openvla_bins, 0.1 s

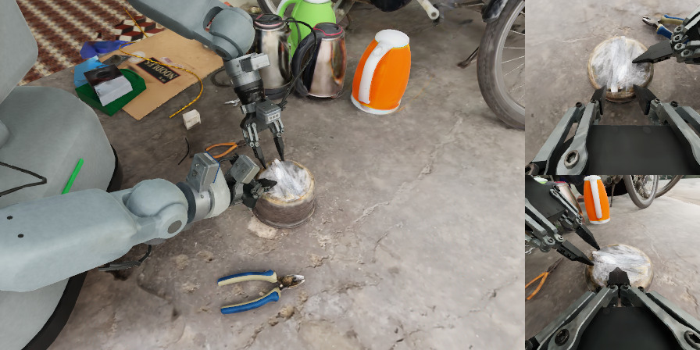R 26 19 783, 68 -11 72, 64 58 -51, 0. L 25 -34 820, 31 90 30, -84 41 -37, 48. Camera 689, 0 -66 -75

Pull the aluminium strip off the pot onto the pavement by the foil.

128 128 128 128 128 128 0 128 129 130 128 128 128 119
